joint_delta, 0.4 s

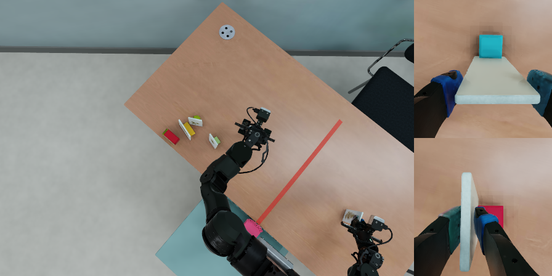R joints 22 44 -34 56 50 19 -23, 363 -279 97, 61 22 -76, 27 -96 -6, 5. L joints -29 -29 16 67 -33 17 69, 370 269 130, 34 9 -94, 26 -96 0, 49. Camera 66 272 1277, 13 11 -99, 65 -76 0

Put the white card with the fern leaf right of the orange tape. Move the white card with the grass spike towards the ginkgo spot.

R507486498474490500512531 L492507504476500493490531
